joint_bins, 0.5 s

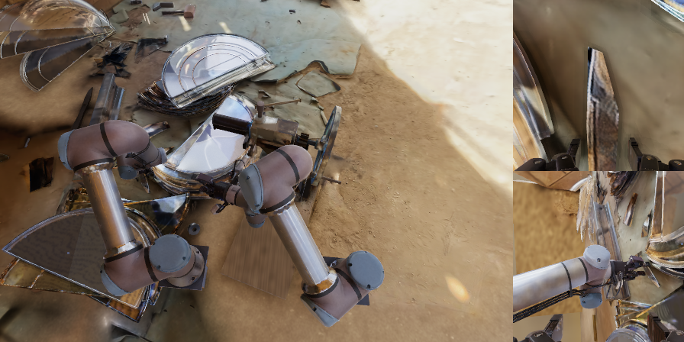R joints 130 -35 117 -247 -61 -97, 331 315 328, 33 92 -23, -8 -21 -97, 88. L joints 117 -28 95 -157 -90 0, 497 707 10, 0 0 -100, -46 89 0, 53. Camera -185 34 1357, 50 2 -87, 8 -100 2

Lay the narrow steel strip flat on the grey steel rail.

128 128 128 128 128 128 254 128 128 128 128 128 128 154
